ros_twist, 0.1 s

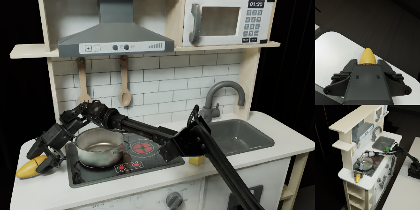R 380 363 89, -9 77 -63, 88 35 31, 37. Camera -185 330 451, 83 -39 -39, -41 -91 3

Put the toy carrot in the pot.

twist: {linear: {x: -0.003, y: -0.054, z: 0.038}, angular: {x: 0.00, y: 0.00, z: 0.00}}
gripper: {position: 0.000}
